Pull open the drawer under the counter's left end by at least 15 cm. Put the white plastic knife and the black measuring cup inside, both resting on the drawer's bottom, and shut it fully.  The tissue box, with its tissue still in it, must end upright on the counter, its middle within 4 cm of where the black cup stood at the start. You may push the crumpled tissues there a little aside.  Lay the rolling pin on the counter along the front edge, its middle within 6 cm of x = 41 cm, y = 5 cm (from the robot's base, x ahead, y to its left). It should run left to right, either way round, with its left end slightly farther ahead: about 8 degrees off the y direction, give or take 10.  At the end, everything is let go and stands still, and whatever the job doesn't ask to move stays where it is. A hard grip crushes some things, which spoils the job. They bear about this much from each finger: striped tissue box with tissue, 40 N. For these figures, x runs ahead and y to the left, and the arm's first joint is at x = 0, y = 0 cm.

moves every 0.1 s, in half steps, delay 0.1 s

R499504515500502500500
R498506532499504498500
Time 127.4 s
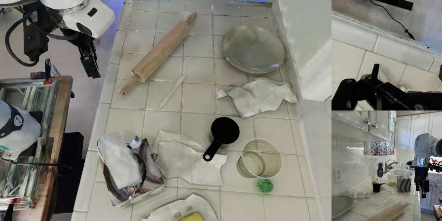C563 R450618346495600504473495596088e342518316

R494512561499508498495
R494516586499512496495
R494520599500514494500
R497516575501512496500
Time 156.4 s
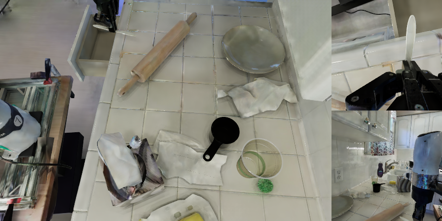C563 R454628393499600497531503595008e369514325

R440518555508536498492
R436522556508540498492
R443522552508536498492
R438526556506538500492
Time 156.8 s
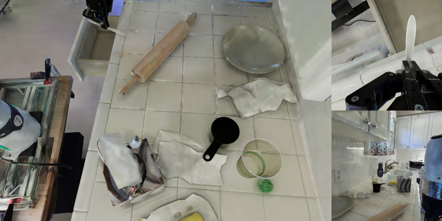C563 R446631400500600497548503587008e368514326

R435532559506540500492
R442530555506536500492
R441542557506536500492
R441552559507536502492
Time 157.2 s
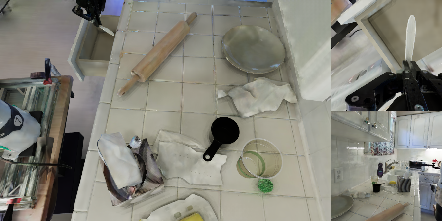C563 R436635408501600497565502576008e368514329

R453548551507530502492
R462562544507526502492
R471574539507522502492
R478570530507518502492
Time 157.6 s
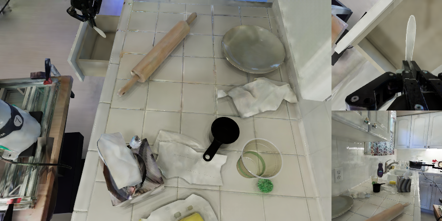C563 R430642413500600498574501567008e370515331

R488582523504512501492
R497588516504508501492
R500596513504506499492
R502602512
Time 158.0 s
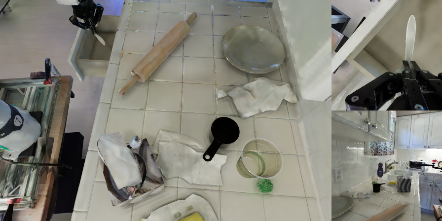C563 R428655415500600498578501563008e379516337

R505606509
R509606508
R509580508
R509578510
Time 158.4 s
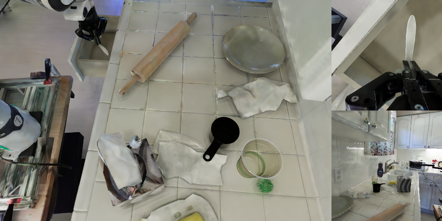C563 R428668414501600498578500562008e389520342

R509572514
R507568517
R506564517
R506556517
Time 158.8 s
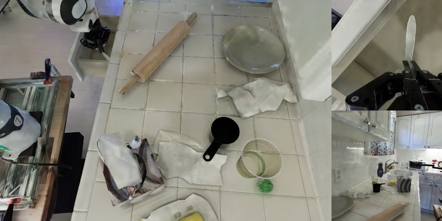C563 R429678414501600498578501562008e397524347

R507538517
R507532517
R507526517
R507524515
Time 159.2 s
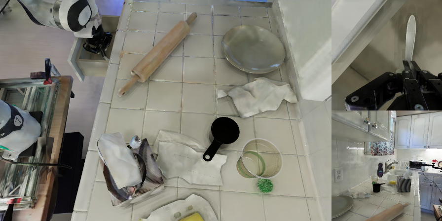C563 R429684414500600498579501562008e402528350

R506524513
R506524513
R506524513
R506522513
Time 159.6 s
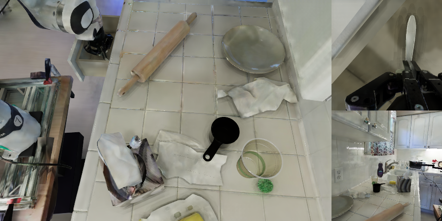C563 R429687414500600498579501562008e404529352

R506516513
R506512513
R506506513
R506504511
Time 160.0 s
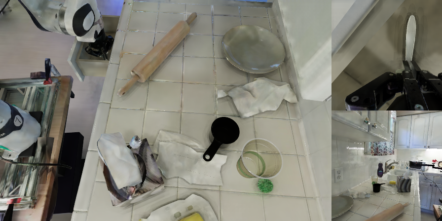C563 R429689414500600498579501562008e405531354

R506502511
R506502511
R503504510
R502504506
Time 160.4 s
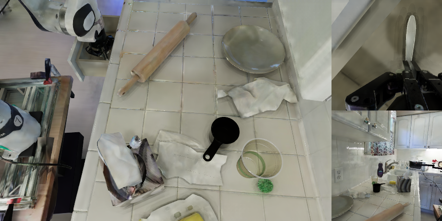C563 R430689415500600500579500562008e405531354

hold
hold
hold
hold
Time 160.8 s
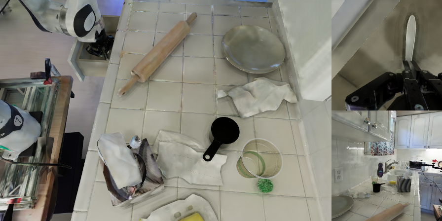C563 R430690416500600500579500561008e405532355

hold
R500498500500500500518
R499498498500500500518
R499498498500500500517
R499498498500500500509
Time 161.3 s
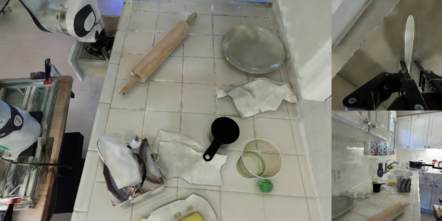C563 R430690416500600500579500561020e405532355

hold
hold
hold
hold
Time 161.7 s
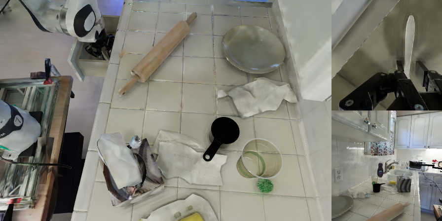C563 R430690416500600500579500561026e405531354

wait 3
R498482501
R498466501
R496422501
R494382500
R489348493
R487328487
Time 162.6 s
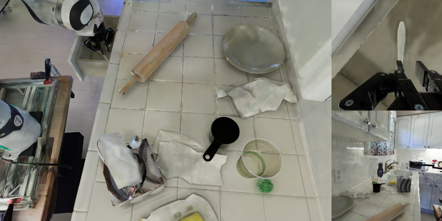C563 R431681419500600502580499560026e400527350

R487324479494496500500
R487326473494494500500
R498344454494492500500
R508360441495488497500
